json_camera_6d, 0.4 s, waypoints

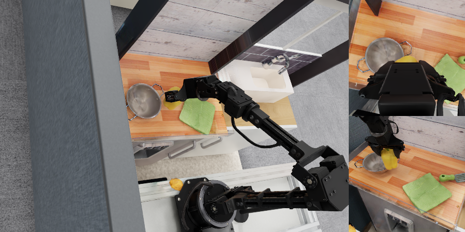R 6 -54 794, -60 -1 80, 78 -22 59, 47. Camera 700, 51 -34 -79
{"arm": {"position": [0.006, -0.054, 0.794], "rotation": [-0.169, -0.975, -0.142, 0.780, -0.221, 0.586], "gripper": 0.047}}

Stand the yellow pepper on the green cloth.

{"arm": {"position": [0.062, -0.042, 0.838], "rotation": [-0.079, -0.994, -0.073, 0.824, -0.106, 0.557], "gripper": 0.037}}
